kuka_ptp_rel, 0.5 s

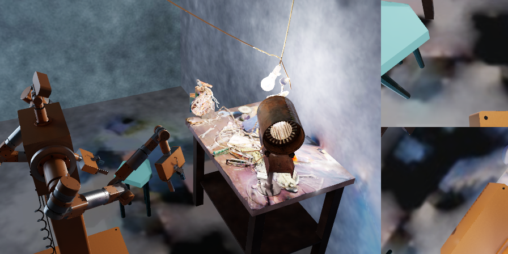R joints 145 -121 -87 -68 -43 115 56, 523 -118 121, 18 -27 -95, -82 -57 1, 88. L joints -38 -91 102 -129 23 30 -17, 264 389 -83, 76 0 -65, 0 -100 0, 88. Torso joints 98. Base. Camera -3 -1450 1426, 34 75 -56, 91 -41 0

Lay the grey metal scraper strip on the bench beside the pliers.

SET_base({forward 23.9, left 7.3, turn_left 0.26})
